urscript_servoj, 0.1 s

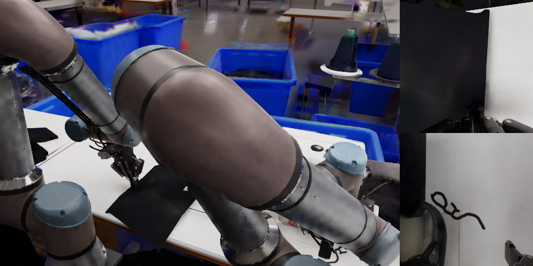R joints 53 -117 158 -142 -83 -125, 300 -291 56, 22 0 -98, -98 0 -22, 88. L joints 92 -86 141 -144 -107 1, 351 340 23, 0 -30 -95, -3 95 -30, 9. Camera -413 -256 713, 81 37 -47, 41 -91 0
servoj([0.9300, -2.0391, 2.7544, -2.4715, -1.4485, -2.1856]) # right
rq_move(0) # right
servoj([1.6016, -1.4997, 2.4599, -2.5182, -1.8676, 0.0091]) # left
rq_move(229) # left

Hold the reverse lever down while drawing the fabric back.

servoj([0.9315, -2.0366, 2.7551, -2.4758, -1.4486, -2.1839]) # right
rq_move(1) # right
rq_move(255) # left
